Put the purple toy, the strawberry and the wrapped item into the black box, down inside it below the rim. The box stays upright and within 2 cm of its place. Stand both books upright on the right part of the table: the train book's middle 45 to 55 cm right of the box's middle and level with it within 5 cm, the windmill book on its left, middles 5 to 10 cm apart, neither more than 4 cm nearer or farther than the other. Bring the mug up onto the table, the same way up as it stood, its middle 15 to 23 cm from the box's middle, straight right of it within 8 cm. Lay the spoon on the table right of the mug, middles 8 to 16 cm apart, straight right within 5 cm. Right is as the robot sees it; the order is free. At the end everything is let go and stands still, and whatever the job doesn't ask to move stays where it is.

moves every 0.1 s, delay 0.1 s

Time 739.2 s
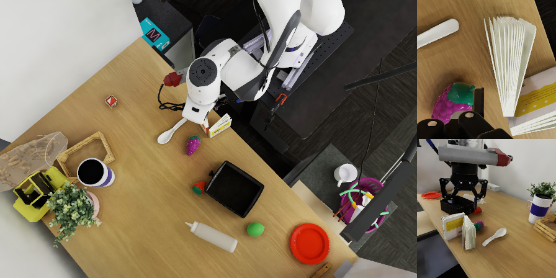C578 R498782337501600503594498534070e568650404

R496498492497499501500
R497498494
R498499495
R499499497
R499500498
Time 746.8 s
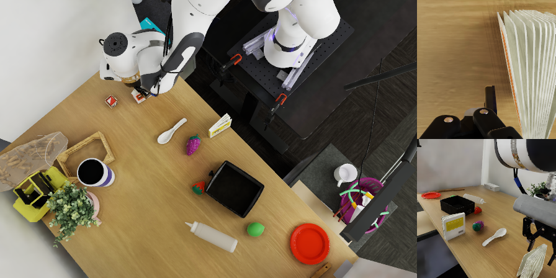C578 R438800363500600500570501429055e531665387

R502498501
R502498501
R502498501
R501498501
hold
hold
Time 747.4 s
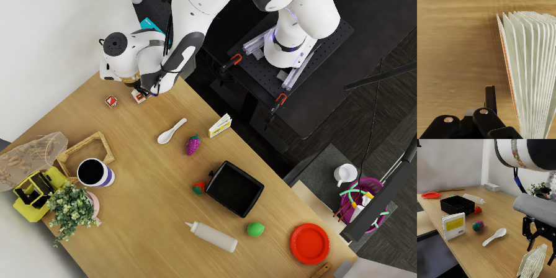C578 R438800363500600501570500429055e531665387

hold
hold
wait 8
R500489499
R500479499
R494461498
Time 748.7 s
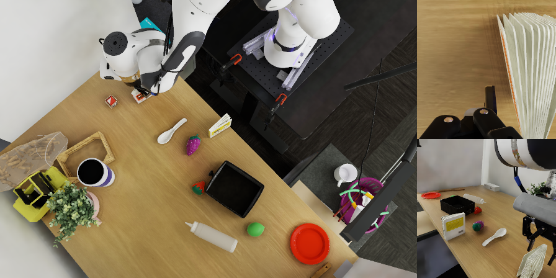C578 R438798363500600501570501429055e532664388

R488447497
R469451492
R452461488
R435487484500500499514
R423511482500500499514
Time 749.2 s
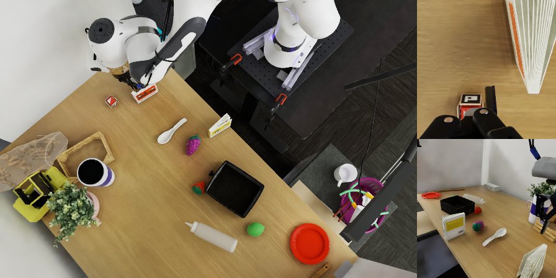C578 R430780362499600500570501429057e533663389

R427532482501500498511
R436546482
R455546482498499497500
R470540483497499498500
R481526485497499498500
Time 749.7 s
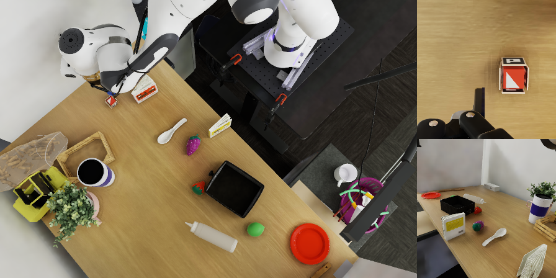C578 R413788360499600503569503428069e521673385

R487515486496498499500
R490508486496498499500
R492506487496499499500
R493507488496499498500
R495509489496499498500
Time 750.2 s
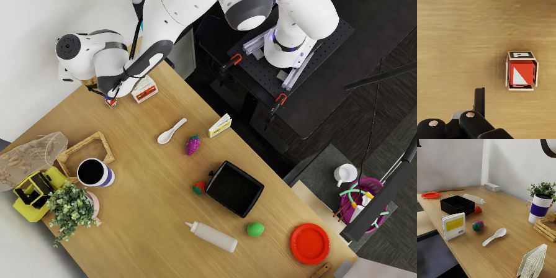C578 R410791359499600504569503428069e518677383

R495509491497498498500
R496508495
R497504497
R499501499
hold
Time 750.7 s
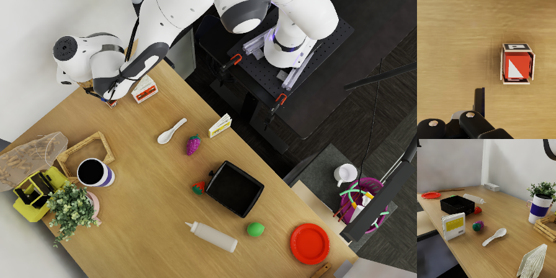C578 R408793357501600501570500429069e515680383

R501497500
R502498500
R502498501
R502499501
R502499501
R502499501
R502499501
R502499501
R502499501
R502499501
R502499501
R502499501
R502499501
R502499501
R499511500
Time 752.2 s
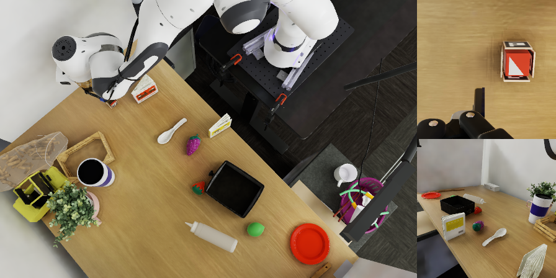C578 R408793357501600501570500429069e515680383

R496524499
R495542499
R493557498
R491558497
R490552497
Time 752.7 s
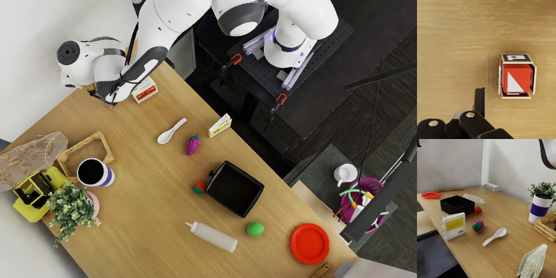C578 R410802357503600501570499429069e513683382

R489538496499500503500
R488526496498500503500
R488515496498500503500
R488509496498500503500
R488506496499500503460
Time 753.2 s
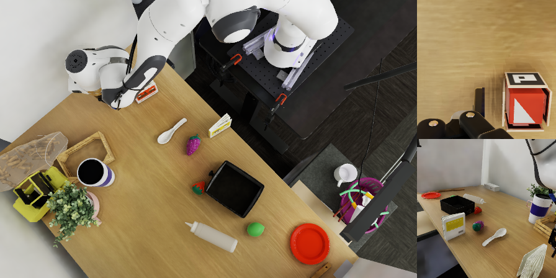C578 R410813357503600501570499429069e510688381

R489506496499500502460
R489507496499500502460
R489507496499500502460
R490507496499500502460
R492506497500500502462
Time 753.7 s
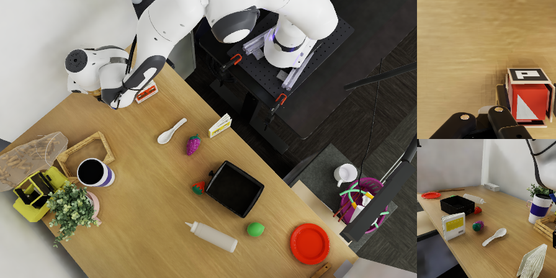C578 R409813357502600501570499428037e510688381

R494506498500500501465
R496506499500500501465
R497506499500500500465
R497506499
R498506500
